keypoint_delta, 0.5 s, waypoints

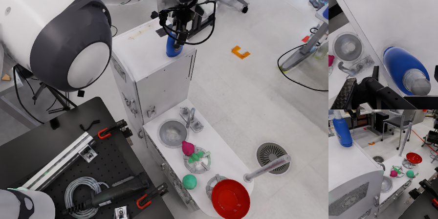R 39 583 624, -22 97 4, -8 -6 100, 80. Camera 1034, 0 88 48, 100 0 0

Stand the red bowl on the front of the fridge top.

R537430486510498496503505484
